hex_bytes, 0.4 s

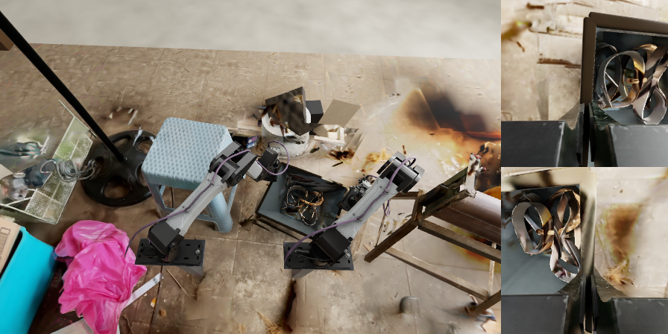R 400 1125 415, -12 85 51, 82 37 -44, 4. L 113 1130 555, 47 78 42, 87 -33 -36, 5. Camera 844, -1 88 48, 100 1 0

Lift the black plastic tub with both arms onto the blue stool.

8467F47F080B8387E9FFF86B8237F17E9834811FFF
